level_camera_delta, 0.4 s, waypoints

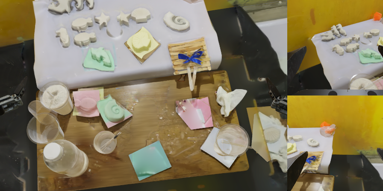R 334 632 287, -23 26 94, 97 -1 24, 101. L -341 636 297, 25 27 93, 96 2 -26, 101. Camera 910, -1 94 34, 100 1 0

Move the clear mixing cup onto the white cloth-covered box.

R462533537475507496454
